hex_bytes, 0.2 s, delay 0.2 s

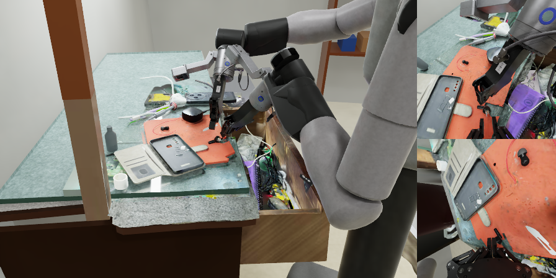R 11 473 924, -17 74 -65, 18 67 72, 0. L 49 473 894, -49 78 38, 75 16 65, 16. Camera 522, 0 49 87, 100 0 0

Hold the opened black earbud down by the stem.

800800800800800800FFF7FB8008058007FE801C93
